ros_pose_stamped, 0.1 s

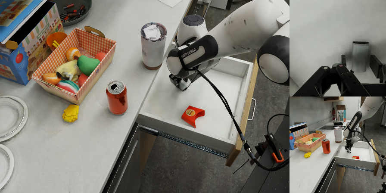R 607 -188 57, 1 -1 -100, 22 98 -1, 45. Camera 274 493 1041, 35 -44 -83, -79 -62 0
pose: {position: {x: 0.6074, y: -0.1878, z: 0.0566}, orientation: {x: 0.109, y: 0.994, z: -0.003, w: 0.003}}
gripper: {position: 0.0453}

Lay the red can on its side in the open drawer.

pose: {position: {x: 0.5858, y: -0.1762, z: 0.1111}, orientation: {x: 0.115, y: 0.993, z: -0.004, w: -0.001}}
gripper: {position: 0.0856}
